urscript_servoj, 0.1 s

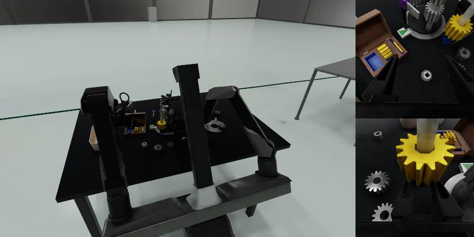R joints 47 114 -54 -51 21 -31, 323 80 77, 26 92 -30, 96 -26 2, 22. L joints -2 73 -35 -21 -43 31, 335 211 145, 51 -70 -51, -80 -61 4, 70. Camera -512 246 680, 81 -25 -53, -29 -96 0
servoj([0.8160, 1.9887, -0.9390, -0.8969, 0.3611, -0.5447]) # right
rq_move(195) # right
servoj([-0.0321, 1.2707, -0.6091, -0.3613, -0.7541, 0.5466]) # left
rq_move(64) # left

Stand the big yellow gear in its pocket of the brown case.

rq_move(255) # right
servoj([-0.1451, 1.2912, -0.4520, -0.6384, -0.7155, 0.4833]) # left
rq_move(62) # left
